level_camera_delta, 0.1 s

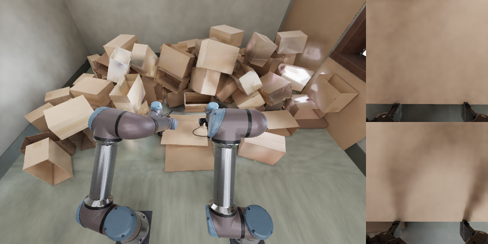R 188 1013 763, 1 100 0, 6 0 100, 87. L -209 1014 785, -1 100 0, -6 0 -100, 88. Camera 1046, -2 75 66, 100 3 0

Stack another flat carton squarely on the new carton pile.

R498499525501499500499 L505500523500501499500
